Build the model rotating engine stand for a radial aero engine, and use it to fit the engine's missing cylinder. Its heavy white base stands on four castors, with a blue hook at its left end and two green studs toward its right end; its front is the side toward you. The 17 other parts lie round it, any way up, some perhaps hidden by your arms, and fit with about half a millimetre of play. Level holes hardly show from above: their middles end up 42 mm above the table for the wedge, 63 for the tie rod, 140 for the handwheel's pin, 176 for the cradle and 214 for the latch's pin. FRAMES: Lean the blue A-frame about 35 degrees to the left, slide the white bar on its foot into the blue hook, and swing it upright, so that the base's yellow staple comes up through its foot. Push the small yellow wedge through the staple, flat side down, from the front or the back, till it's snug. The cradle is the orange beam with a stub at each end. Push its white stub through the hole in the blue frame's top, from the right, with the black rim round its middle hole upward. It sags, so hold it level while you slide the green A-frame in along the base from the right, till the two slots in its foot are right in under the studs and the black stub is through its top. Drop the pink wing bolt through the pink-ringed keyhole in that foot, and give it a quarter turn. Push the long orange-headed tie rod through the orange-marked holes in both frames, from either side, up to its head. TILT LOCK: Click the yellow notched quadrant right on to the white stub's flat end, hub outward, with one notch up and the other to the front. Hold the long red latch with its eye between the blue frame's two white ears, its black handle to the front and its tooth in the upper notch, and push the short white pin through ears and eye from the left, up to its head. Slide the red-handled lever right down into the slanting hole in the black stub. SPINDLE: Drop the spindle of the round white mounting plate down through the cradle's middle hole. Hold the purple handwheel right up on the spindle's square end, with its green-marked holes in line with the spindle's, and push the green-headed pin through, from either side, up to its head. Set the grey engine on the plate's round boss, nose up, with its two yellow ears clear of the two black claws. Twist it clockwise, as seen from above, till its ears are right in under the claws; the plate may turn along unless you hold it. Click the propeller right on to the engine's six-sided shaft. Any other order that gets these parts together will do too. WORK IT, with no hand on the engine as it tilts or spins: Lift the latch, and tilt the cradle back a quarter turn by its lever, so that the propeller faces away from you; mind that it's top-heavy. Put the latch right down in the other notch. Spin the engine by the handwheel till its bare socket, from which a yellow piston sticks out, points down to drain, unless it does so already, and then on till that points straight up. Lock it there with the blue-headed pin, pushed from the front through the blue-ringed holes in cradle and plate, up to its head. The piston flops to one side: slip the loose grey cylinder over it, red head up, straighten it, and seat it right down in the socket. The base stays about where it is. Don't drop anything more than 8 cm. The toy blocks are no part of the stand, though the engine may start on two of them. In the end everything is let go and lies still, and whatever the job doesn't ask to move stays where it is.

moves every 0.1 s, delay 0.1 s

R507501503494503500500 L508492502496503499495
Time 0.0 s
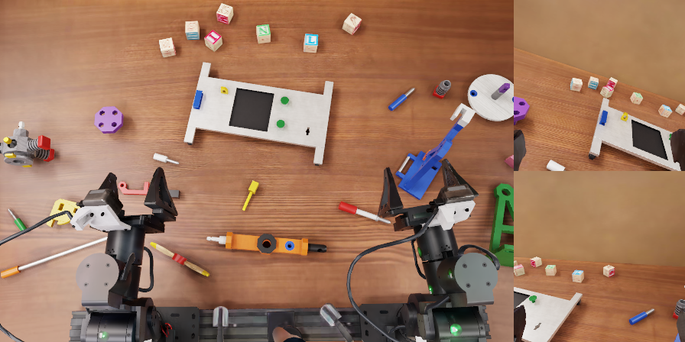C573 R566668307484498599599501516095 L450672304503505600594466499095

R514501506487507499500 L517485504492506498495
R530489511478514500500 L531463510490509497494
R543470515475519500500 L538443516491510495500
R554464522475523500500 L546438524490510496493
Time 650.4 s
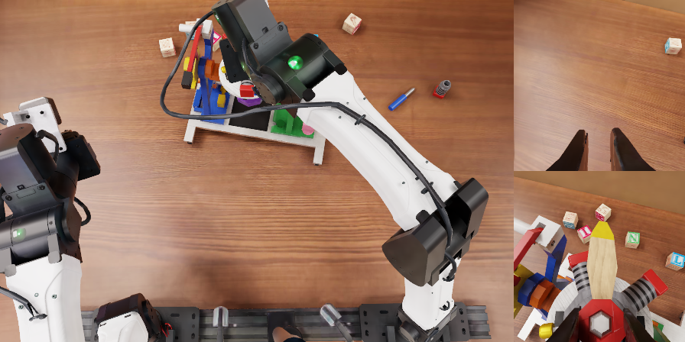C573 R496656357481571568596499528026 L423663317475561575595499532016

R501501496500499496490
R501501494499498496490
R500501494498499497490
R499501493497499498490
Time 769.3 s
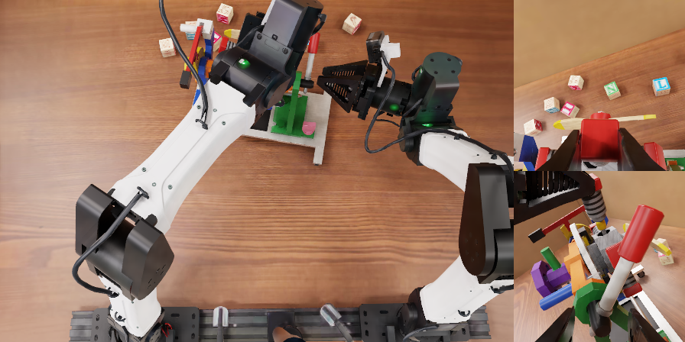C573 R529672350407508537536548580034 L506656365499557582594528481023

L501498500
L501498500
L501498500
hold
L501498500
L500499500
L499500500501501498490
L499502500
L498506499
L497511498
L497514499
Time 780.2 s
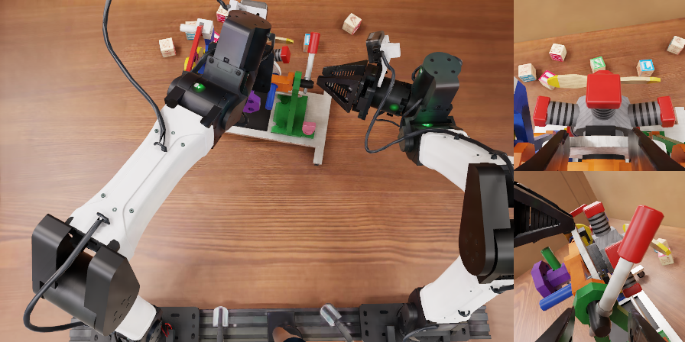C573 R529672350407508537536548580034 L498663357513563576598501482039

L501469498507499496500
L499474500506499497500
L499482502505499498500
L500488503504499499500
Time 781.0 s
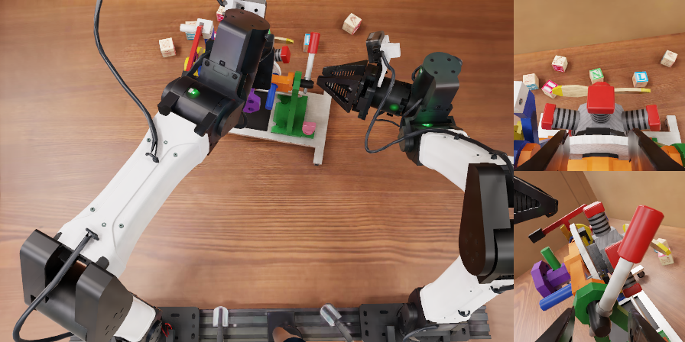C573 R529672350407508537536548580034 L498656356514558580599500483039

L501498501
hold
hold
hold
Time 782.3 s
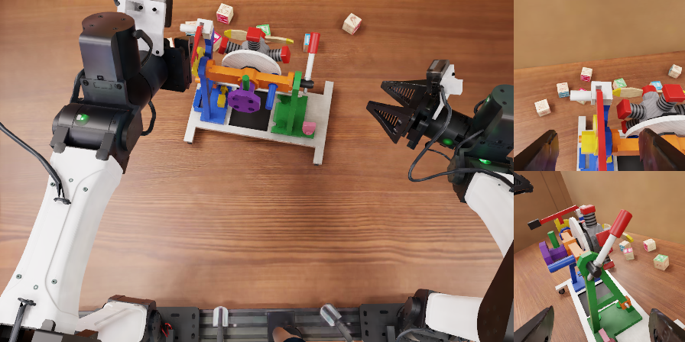C573 R556665332419512557558520579060 L460648348530545584595490471056

R520500463520504485500 L468533447515532496500
R513503472515502489500 L477537442518531496500
R506504482510500493500 L491538444516528497500
R502504488505499496500 L499536449514524497500
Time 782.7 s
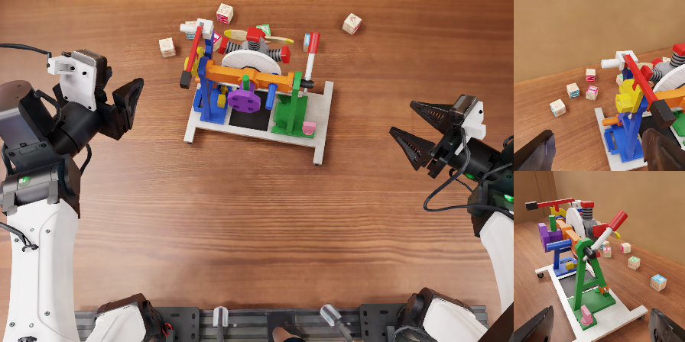C573 R561664326423512562563503578060 L446656335545530584589495454058

R500504491 L506527460511520498500
R500503492 L507522468508516498500
R501501493 L508515479505512498500
R501501493 L507512485503508497500
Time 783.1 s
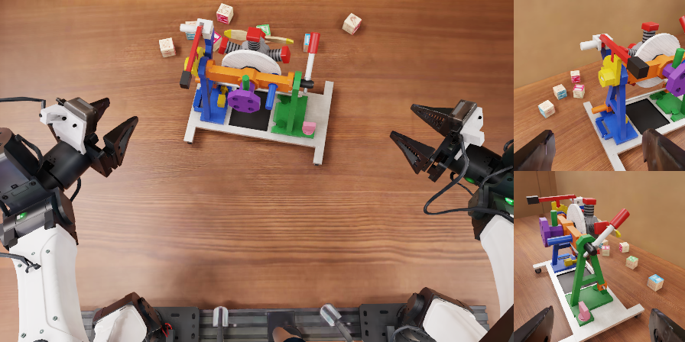C573 R561664325422512562562500578060 L446660326556521580582501443058

R500502494 L505510490501506497500
R499502496 L504511491498504497500
R500502498 L502512492497503497500
L502512493498503497500
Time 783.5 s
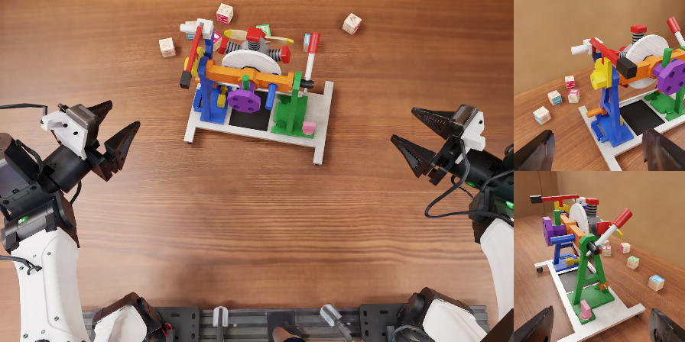C573 R561665324422512561562500579060 L447660325558519579580502440058

L502510494498502498500
L502507496
L500504499
L499503500
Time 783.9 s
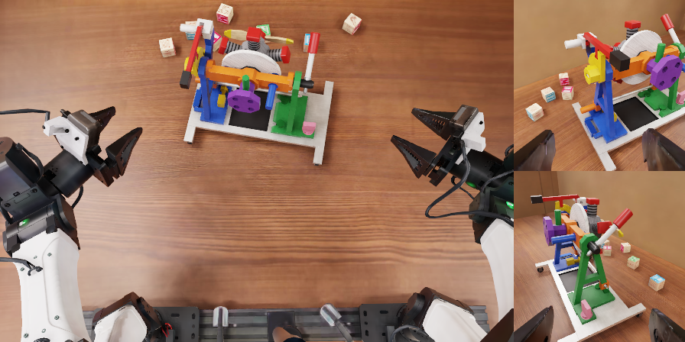C573 R561665323422512561562500579060 L448662323560519578579501439058

L499503500
L500503500
L500502500
hold
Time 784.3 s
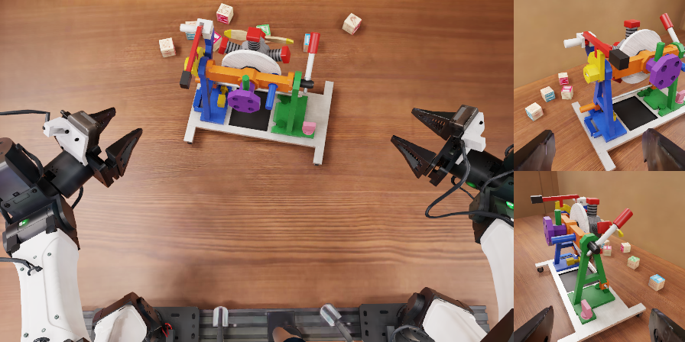C573 R561665323422512561562500579060 L448662323560519578579500439058

hold
hold
hold
hold
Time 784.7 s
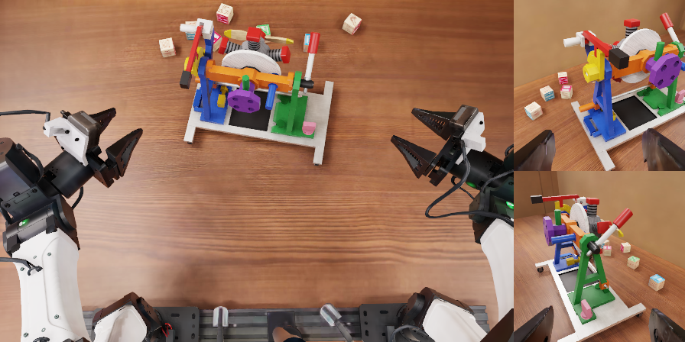C573 R561665323422512561562500579060 L448663323560519578579500439058

hold
hold
hold
hold
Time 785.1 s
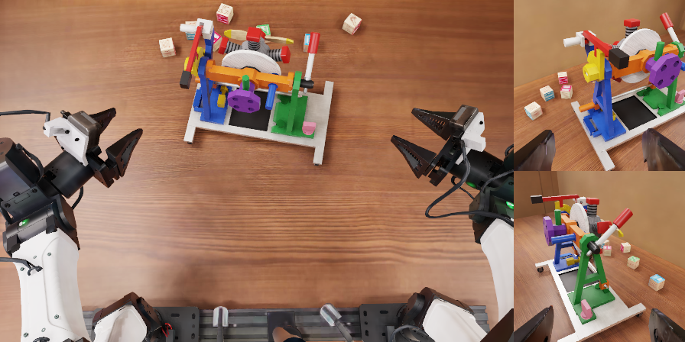C573 R561665323422512561562500579060 L448663323560519578579500439058

hold
hold
hold
hold
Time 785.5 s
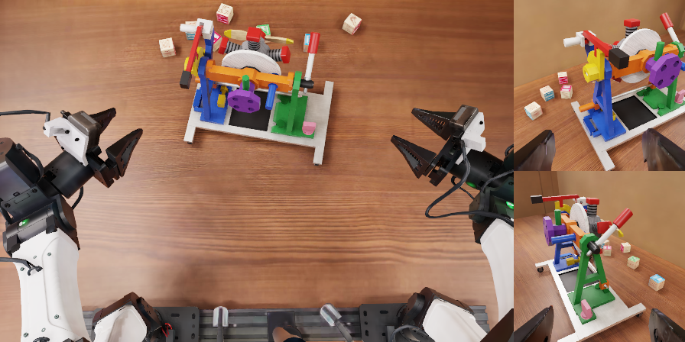C573 R561665323422512561562500579060 L448663323560519578579500439058

done
